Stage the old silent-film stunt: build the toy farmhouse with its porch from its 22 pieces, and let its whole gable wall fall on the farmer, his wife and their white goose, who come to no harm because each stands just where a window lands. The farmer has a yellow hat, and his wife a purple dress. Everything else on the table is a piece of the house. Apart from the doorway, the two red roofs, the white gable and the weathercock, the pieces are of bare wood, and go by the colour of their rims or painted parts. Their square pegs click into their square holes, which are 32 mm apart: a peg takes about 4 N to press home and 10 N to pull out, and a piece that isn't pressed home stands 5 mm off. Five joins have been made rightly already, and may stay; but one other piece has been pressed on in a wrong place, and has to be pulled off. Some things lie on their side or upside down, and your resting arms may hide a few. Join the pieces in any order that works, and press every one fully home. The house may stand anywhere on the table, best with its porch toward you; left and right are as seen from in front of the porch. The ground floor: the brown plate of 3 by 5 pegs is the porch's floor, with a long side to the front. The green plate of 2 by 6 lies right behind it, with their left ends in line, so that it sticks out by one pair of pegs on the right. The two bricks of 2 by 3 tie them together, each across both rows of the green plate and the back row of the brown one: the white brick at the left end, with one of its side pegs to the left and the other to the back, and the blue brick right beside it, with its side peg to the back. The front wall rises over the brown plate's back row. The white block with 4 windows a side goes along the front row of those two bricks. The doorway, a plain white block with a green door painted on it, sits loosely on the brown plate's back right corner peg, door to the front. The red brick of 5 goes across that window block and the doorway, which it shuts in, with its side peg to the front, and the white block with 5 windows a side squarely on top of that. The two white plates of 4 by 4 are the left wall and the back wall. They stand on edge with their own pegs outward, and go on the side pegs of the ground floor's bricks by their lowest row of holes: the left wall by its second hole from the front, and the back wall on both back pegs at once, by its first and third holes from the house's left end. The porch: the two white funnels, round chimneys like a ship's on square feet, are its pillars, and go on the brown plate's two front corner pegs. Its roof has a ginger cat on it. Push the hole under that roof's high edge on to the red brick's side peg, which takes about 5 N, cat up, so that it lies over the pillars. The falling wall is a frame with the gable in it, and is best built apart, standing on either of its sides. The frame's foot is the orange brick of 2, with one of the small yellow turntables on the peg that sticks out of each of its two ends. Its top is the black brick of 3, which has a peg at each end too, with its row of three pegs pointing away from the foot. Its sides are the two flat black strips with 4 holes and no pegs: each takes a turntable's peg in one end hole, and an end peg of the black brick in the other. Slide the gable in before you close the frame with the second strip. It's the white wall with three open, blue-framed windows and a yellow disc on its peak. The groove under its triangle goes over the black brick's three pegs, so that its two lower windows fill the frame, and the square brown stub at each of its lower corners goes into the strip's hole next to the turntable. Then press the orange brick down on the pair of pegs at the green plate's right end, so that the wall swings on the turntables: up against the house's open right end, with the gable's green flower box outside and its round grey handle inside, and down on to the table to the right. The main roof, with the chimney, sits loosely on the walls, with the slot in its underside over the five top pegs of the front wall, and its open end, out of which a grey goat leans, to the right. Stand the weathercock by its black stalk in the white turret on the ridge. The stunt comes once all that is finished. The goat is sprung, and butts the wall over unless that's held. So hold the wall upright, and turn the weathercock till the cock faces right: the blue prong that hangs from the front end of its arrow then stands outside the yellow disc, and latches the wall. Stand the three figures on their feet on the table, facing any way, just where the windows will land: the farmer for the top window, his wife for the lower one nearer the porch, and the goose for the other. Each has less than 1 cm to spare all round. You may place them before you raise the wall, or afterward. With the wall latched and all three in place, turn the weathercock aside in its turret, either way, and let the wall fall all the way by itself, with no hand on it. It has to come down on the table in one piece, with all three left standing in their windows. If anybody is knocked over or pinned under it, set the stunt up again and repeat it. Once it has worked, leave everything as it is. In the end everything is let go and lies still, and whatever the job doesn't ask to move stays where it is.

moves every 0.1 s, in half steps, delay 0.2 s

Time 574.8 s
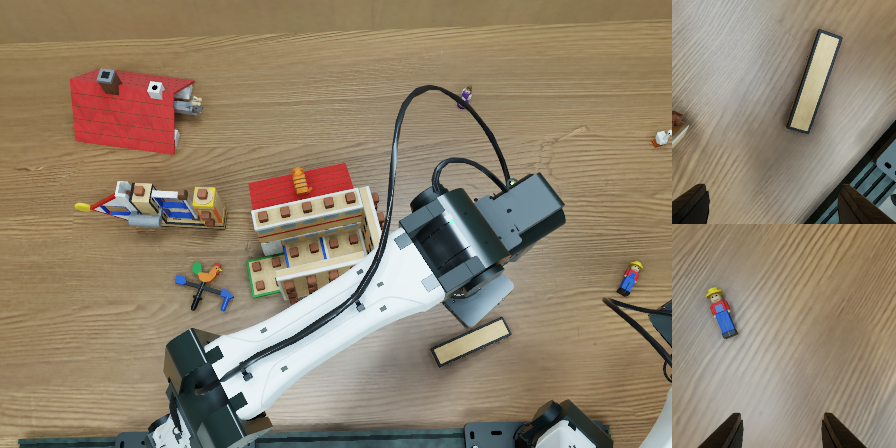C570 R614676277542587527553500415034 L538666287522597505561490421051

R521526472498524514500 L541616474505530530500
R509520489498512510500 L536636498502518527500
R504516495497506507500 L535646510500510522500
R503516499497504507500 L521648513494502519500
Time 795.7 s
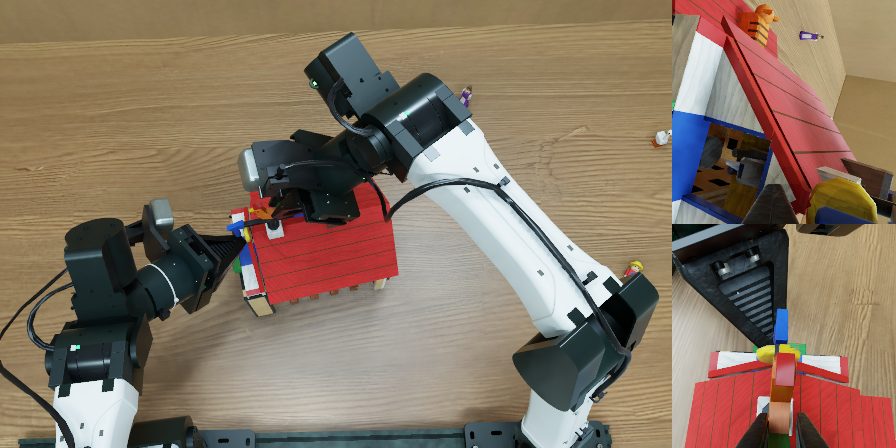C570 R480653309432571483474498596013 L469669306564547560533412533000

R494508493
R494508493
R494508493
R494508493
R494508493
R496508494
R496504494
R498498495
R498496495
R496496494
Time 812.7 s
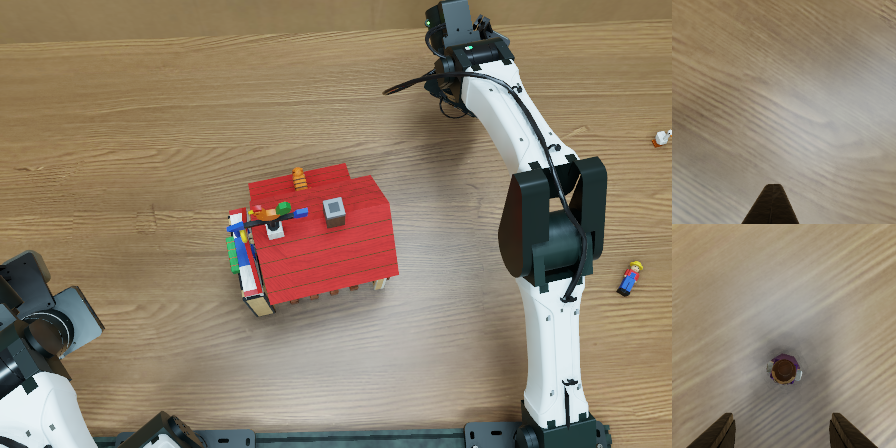C570 R554704384527586543583502444040 L411681282478591536585499553000

R516532528
R514524523
R509514521
R505508519503496503500
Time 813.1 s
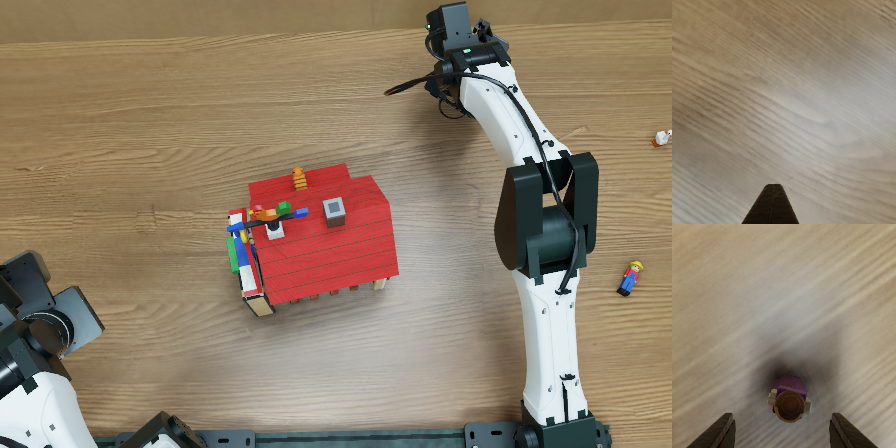C570 R556710387527586542582502443040 L411681282478591536585499553000

R501506513
R500508504500496500500
R500512496
R499518491494498498500
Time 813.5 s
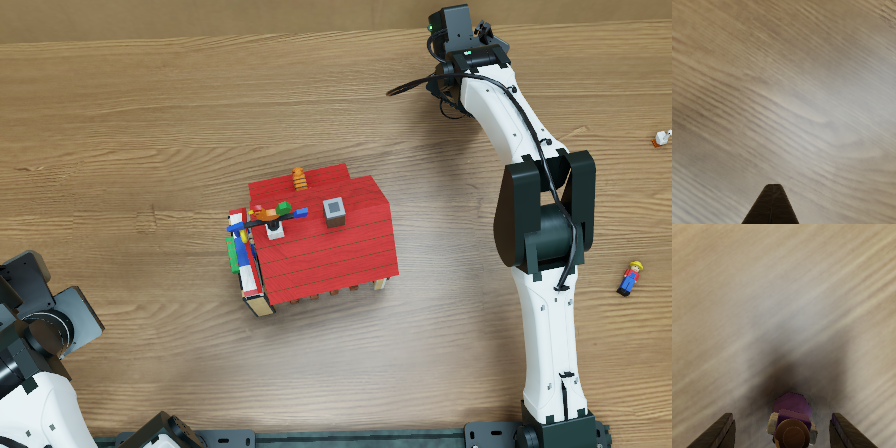C570 R557712389527586544582504442040 L411681282478591535585499553000

R500522485493498497500
R499520487493500497500
R502520486493500497500
R503518488494500498500
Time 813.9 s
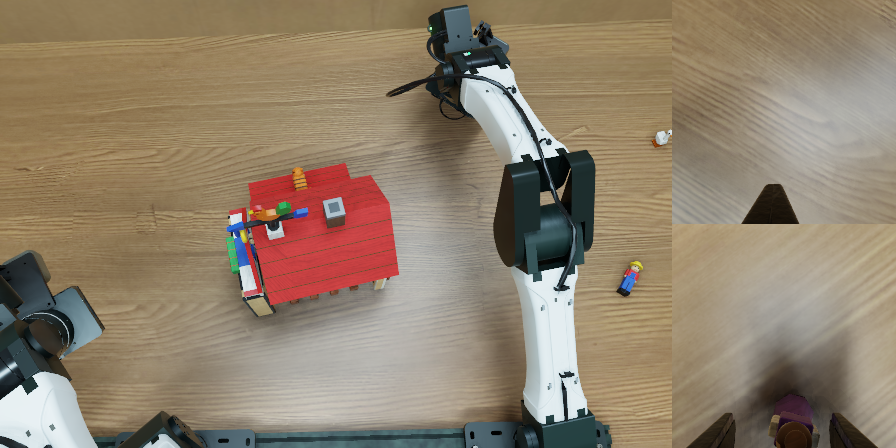C570 R557713389527586544582504442040 L411681282478591535585499553000

R502514490494500498500
R502514490494500498500
R501512492
R501512492
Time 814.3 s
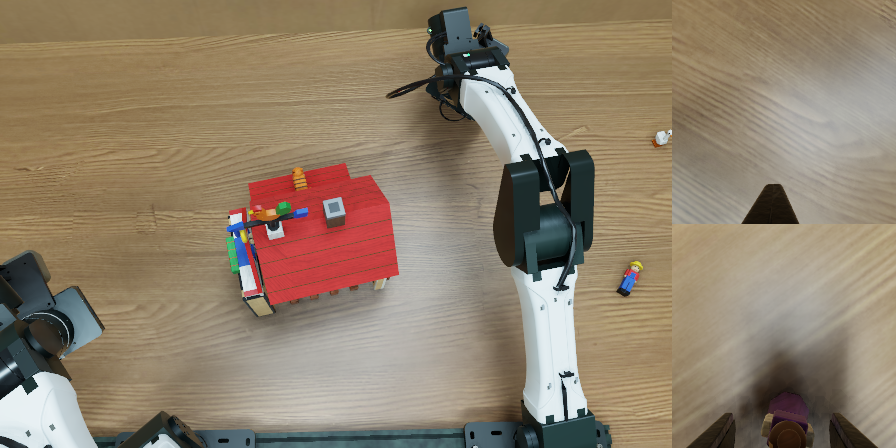C570 R557714389528586543582503442040 L411681282478591535585499553000

R501512492
R499512491
R501512492
R500510494
R500508494
R500508494
R499508493
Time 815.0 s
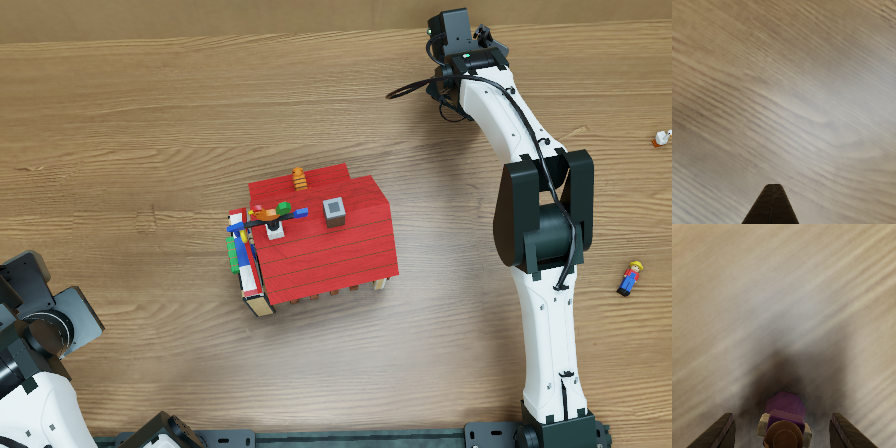C570 R557714388528586542581502442040 L411681282478591535585499553000

R500508494
R500508494
R500508494
R499508493
R500508494
R500508494
R499508493
R500508494
R500508494
R499508493
R499508493
R500508494
R499508493
R499508493
R500508494
R500508494
R499508493
R500508494
R499508493
R500508494
R500508494
R500508494
R499508493
R500508494
R499508493
R500508494
R499508493
R499508493
R499508493
R499508493
R500508494
R498506495
R499504497
R499504497
hold
R498504499
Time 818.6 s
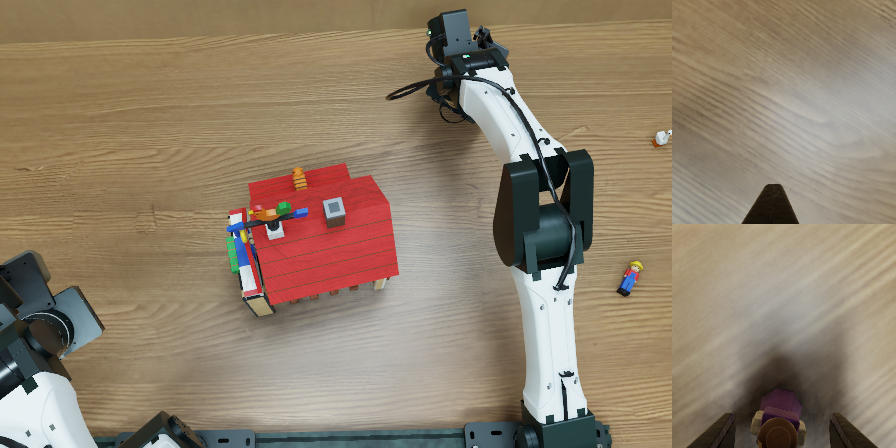C570 R557715388528587541581501442040 L411681282478591535585499553000

R498504499
hold
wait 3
R498498499500498500461
R498498499500498500461
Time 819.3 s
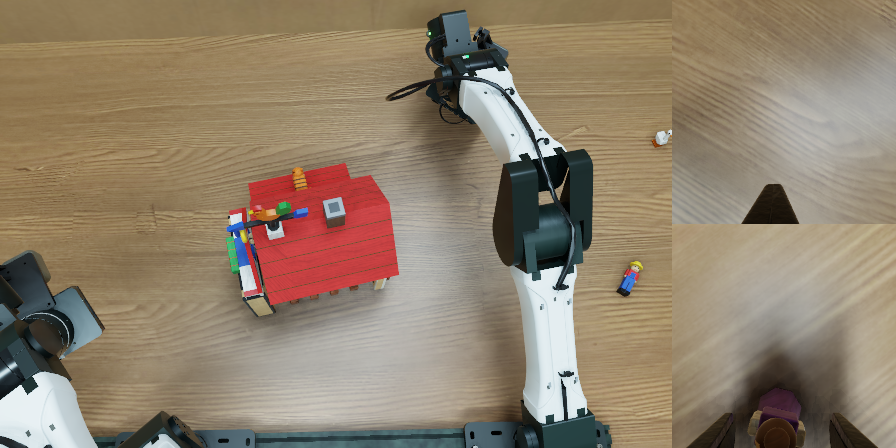C570 R557715388528587541581501442040 L411681282478591535585499553000

R498498499500498500483
R498498499500498500483
R498498499500498500483
hold
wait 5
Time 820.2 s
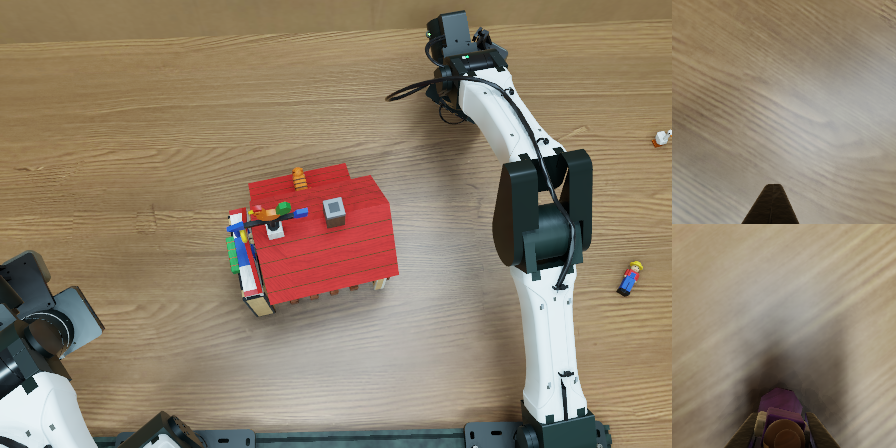C570 R557716387529587541581500442019 L411681282478591535585499553000

hold
R496454509507498503490
R495408517514496502490
R489406500509492504490
R480404485504490506490
R472380473508488508490
R466366462510484508490
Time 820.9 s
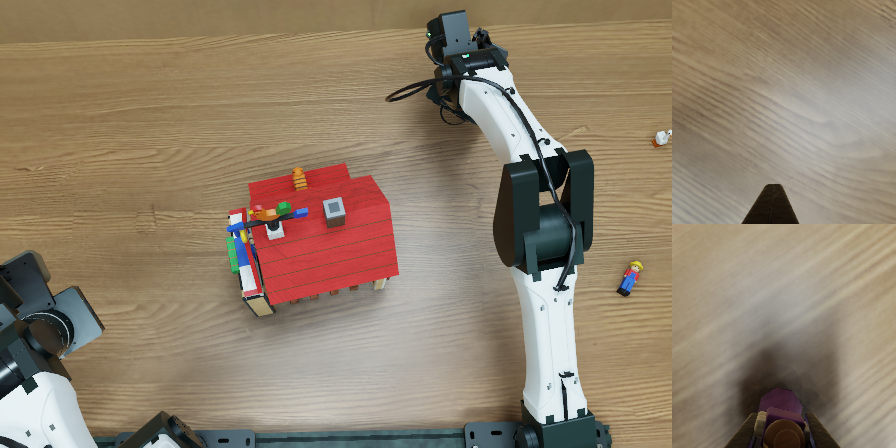C570 R557714386529587539583498444019 L411681282478591535585499553000

R461358447510482506490
R462354436510478506490
R464362424510478506490
R466374414508476506490
